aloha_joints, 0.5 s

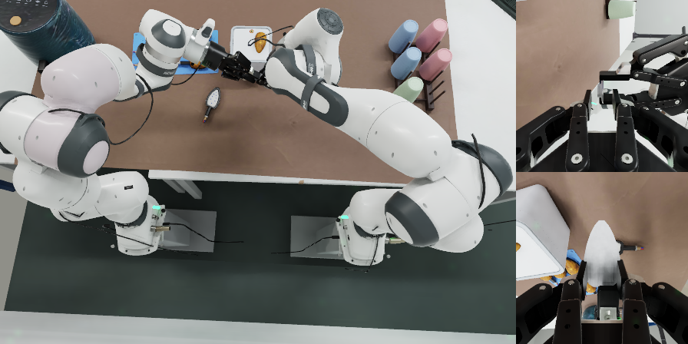R joints 1 -16 36 -134 38 136 118, 399 -21 211, 10 43 -90, -97 23 0, 32. L joints 11 -3 -39 -132 -78 111 34, 398 4 213, -22 -88 -41, -8 -40 91, 30. Camera -142 -28 1145, 24 1 -97, 4 -100 0
[0.196, -0.056, -0.672, -2.303, -1.363, 1.933, 0.599, 0.34, 0.021, -0.282, 0.622, -2.335, 0.666, 2.376, 2.055, 0.37]

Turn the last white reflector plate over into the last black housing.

[0.198, -0.025, -0.690, -2.288, -1.375, 1.965, 0.619, 0.00, 0.021, -0.287, 0.623, -2.338, 0.664, 2.377, 2.058, 0.00]
